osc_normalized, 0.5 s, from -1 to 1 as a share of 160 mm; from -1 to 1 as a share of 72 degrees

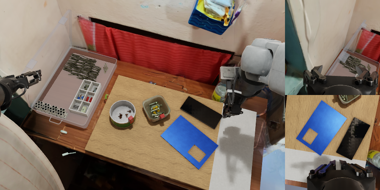R 383 -338 163, -1 0 -100, 92 -39 0, 13. L 648 266 278, 77 -16 -62, -12 -99 11, 88. Camera 123 27 896, 49 -14 -86, -27 -96 0

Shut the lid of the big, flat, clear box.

[0.000, 0.000, 0.000, 0.000, 0.000, 0.000, 0.72, 0.070, -0.010, -0.055, 0.000, 0.000, 0.000, -1.00]
